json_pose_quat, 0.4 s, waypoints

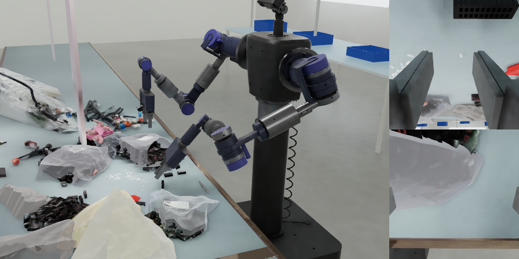R 421 -467 123, 1 0 -100, 1 -100 0, 90. L 502 10 51, 62 -15 -77, 25 97 1, 29. Camera 941 1674 883, -32 -88 -34, -94 34 0
{"right": {"position": [0.421, -0.467, 0.123], "rotation": [0.001, -1.000, -0.004, -0.007], "gripper": 0.090}, "left": {"position": [0.502, 0.010, 0.051], "rotation": [0.334, 0.120, 0.934, -0.036], "gripper": 0.029}}

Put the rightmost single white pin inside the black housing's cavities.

{"right": {"rotation": [0.001, -1.000, -0.004, -0.008]}, "left": {"position": [0.517, -0.007, 0.051], "rotation": [0.299, 0.113, 0.947, -0.033], "gripper": 0.016}}
